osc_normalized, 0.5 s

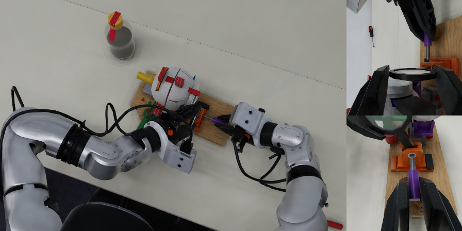R 326 -82 50, 8 85 -52, 100 -10 -1, 10. L 304 -25 96, 68 -57 -46, -53 4 -84, 47. Camera 84 -55 941, 24 8 -97, 31 -95 0

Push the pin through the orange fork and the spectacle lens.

[-0.010, 0.019, 0.001, -0.013, 0.015, -0.028, 1.00, 0.000, 0.000, 0.002, 0.000, 0.000, 0.000, 0.90]
